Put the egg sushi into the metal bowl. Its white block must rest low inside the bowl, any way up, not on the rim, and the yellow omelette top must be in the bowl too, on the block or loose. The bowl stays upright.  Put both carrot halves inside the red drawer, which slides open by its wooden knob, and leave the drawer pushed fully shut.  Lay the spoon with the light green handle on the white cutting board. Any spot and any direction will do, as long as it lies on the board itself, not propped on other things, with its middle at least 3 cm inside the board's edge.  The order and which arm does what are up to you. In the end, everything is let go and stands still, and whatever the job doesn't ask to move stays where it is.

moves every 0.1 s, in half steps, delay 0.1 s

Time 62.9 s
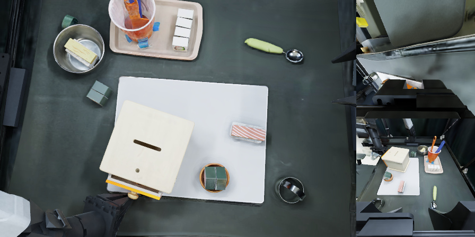C583 R567631283424565504505500600073 L471667227546589502415543529008

L525468524493502490500
L521470519494502492500
L518470515494502492500
L515472511496502491500
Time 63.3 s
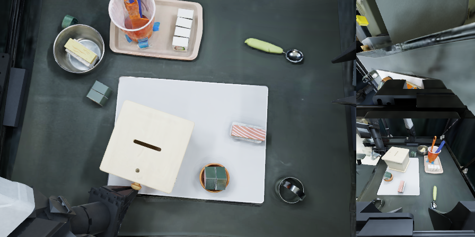C583 R567631283424565504505500600073 L473666230546589501415544529008

L512472511497500492500
L511472509497500492500
L511472509497500492500
L510472507497500492500
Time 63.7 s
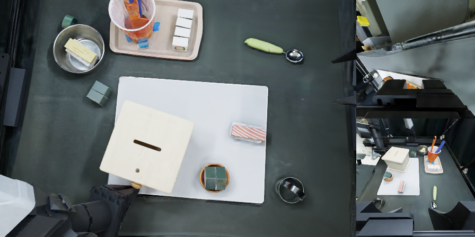C583 R567631283424565504505500600073 L473666230547588501415545529008

L510472507497500492500
L510476507497498492500
L506484505
L502496506
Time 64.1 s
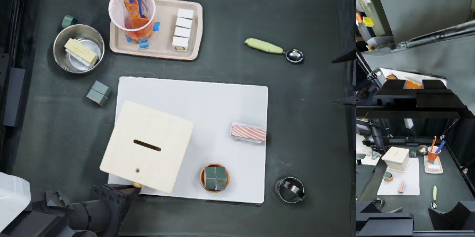C583 R567631283424565504505500600073 L475663230550587498417548528008

L499502506
L498502504
L498502504
L498502504
L498502504
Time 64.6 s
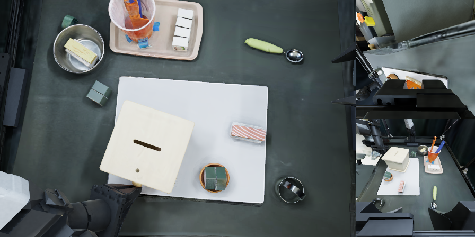C583 R567631283424565504505500600073 L475663231550586499417548528008

L497502502
L497502502
hold
L498502501
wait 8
R491516519499504488495 L486488488
R480532538498508477495 L473474475
R463558573497516453489 L458450471501500502510
R447568601498522442494 L450428464496500501510
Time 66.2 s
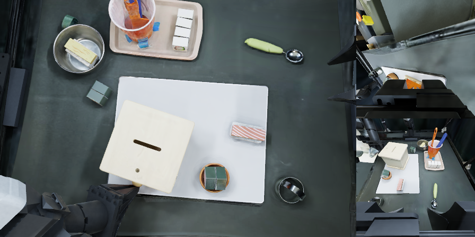C583 R566638286434575503509504600064 L472661230549587503417546530010

R434572622501524438487 L453408479492500499526
R431574632502526437494 L460400499489498498518
R442562622504522446489 L468416510490496500519
R450550606501520453500 L474438511494498502505
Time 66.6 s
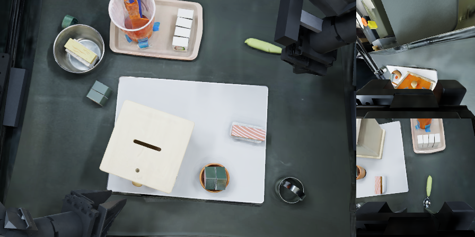C583 R554653304469595503522504597048 L465648229551586501418548530039

R475536576501516463493 L484468502495498503505
R492528552497514468500 L490484497495500503500
R507514524497508478500 L496490491492500503500
R510504510497506485500 L500488486490502500500
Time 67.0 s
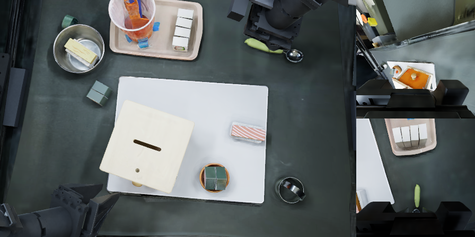C583 R549659314484599503528501596040 L463645231550587504417546530044

R511500502499504491500 L500488483490502500500
R508500501500504493500 L502488482489502498500
R505500504 L502488482489502498500
R502500503 L503490483490502500500
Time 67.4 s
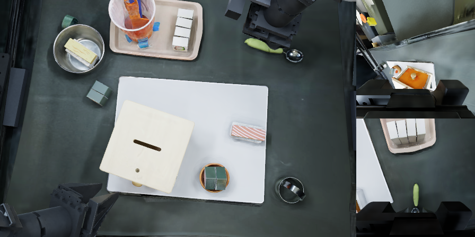C583 R550658314487599503529501596040 L463645231550587504417547530044

L501492484490502500500
L501498487493502500500
L500502493
L500504497
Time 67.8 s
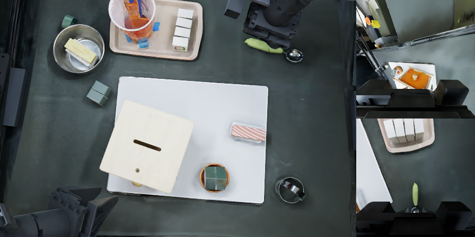C583 R550658315489599503530500595040 L463643229550587500417548529044

hold
hold
L500504503
L500504503
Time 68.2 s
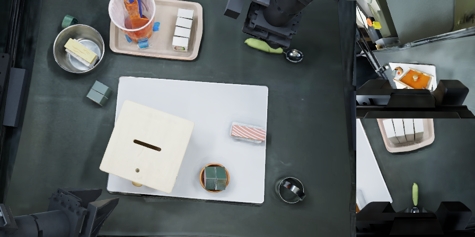C583 R550659315489599503530500595040 L463644229550587499417548528044

L498504504
L498504504
L498504504
L498504504
L500502503
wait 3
R497512500
R496522501
R494538502501500502494
R493550500501500502494
R496558498500500500493
R495558496
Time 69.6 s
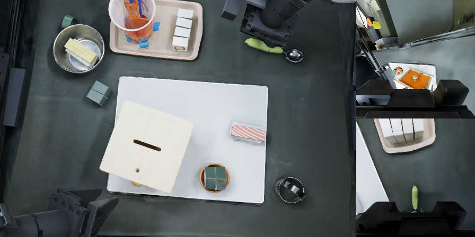C583 R549664315489599503530500595034 L463644229550587499417548528044

R494552499501500502494
R494544499
R494534499
R496530498
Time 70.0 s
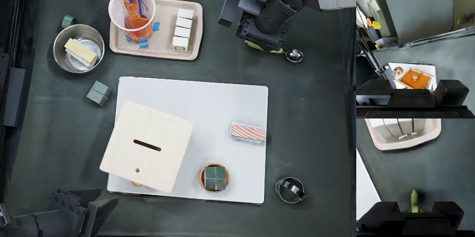C583 R549670316489599503531500595027 L463644229550587499417548528044

R498522497
R501518494
R504514492
R506512491
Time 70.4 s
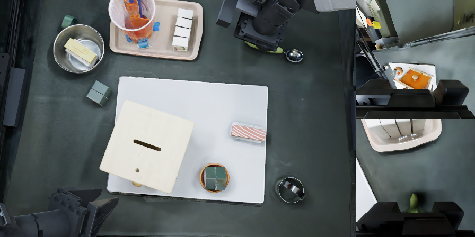C583 R548672316487599504531500595027 L463644229550587499417548528044

R506512491
R507512490
R506510491
R504506495
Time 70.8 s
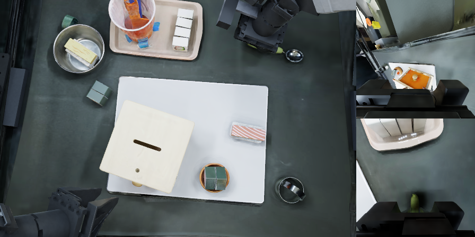C583 R549673315488599504530500595027 L463644229550587499417548528044

hold
hold
hold
hold
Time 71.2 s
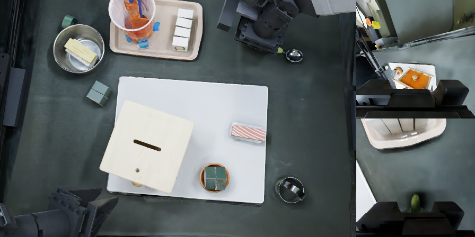C583 R548673315488599504530500595027 L463644229550587499417548528044

hold
R500500500500500500479
R500500500500500500480
R500500500500500500488
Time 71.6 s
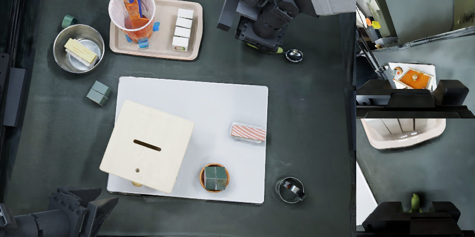C583 R548673315488599504530500595018 L463644229550587499417548528044

R500500500500500500489
R500500500500500500489
R500500500500500500489
R500476500
R500452500
R489430488
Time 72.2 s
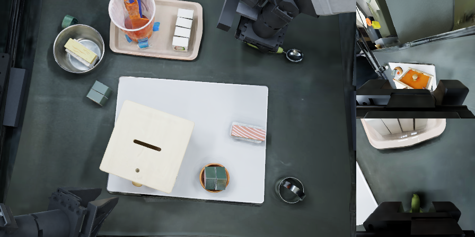C583 R549673315489599503530500595018 L463644229550587499417548528044

R473410480
R444408452
R427416424
R413436397500504503490
